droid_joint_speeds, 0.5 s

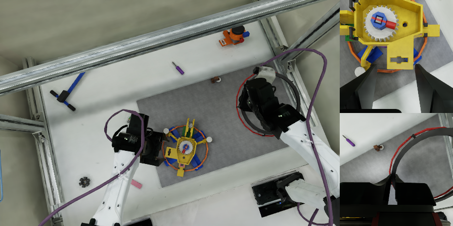R joints 13 88 62 -30 16 32, 364 -251 125, 60 -15 -79, -38 -92 -11, 12. L joints -26 105 77 -61 17 -89, 267 85 94, -10 -27 -96, -89 46 -4, 63. Camera 233 70 956, 18 -5 -98, -28 -96 0

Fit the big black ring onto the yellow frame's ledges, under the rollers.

[0.09, -0.30, 0.06, -0.12, -0.01, -0.01, 1.00, 0.03, -0.03, 0.12, -0.16, 0.01, 0.04, 0.27]
